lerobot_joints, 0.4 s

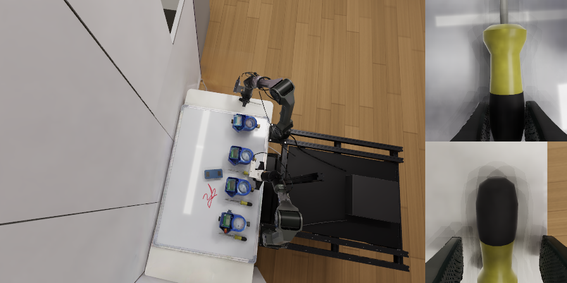R joints -43 109 -56 0 42 -36, 225 -518 19, -3 1 -100, -12 -99 -1, 46. L joints -84 109 -55 40 39 -113, 120 -24 34, 36 -9 -93, -5 -100 8, 21. Camera 342 119 1288, 4 -24 -97, -99 -16 0
{"right_j1.pos": -42.7, "right_j2.pos": 109.1, "right_j3.pos": -56.1, "right_j4.pos": 0.4, "right_j5.pos": 41.7, "right_j6.pos": -36.1, "right_grip.pos": 45, "left_j1.pos": -84.4, "left_j2.pos": 109.5, "left_j3.pos": -54.7, "left_j4.pos": 40.0, "left_j5.pos": 39.4, "left_j6.pos": -113.5, "left_grip.pos": 20}

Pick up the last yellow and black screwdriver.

{"right_j1.pos": -42.7, "right_j2.pos": 109.1, "right_j3.pos": -56.0, "right_j4.pos": 0.4, "right_j5.pos": 41.7, "right_j6.pos": -36.0, "right_grip.pos": 0, "left_j1.pos": -84.4, "left_j2.pos": 109.5, "left_j3.pos": -54.7, "left_j4.pos": 40.4, "left_j5.pos": 39.4, "left_j6.pos": -114.0, "left_grip.pos": 37}
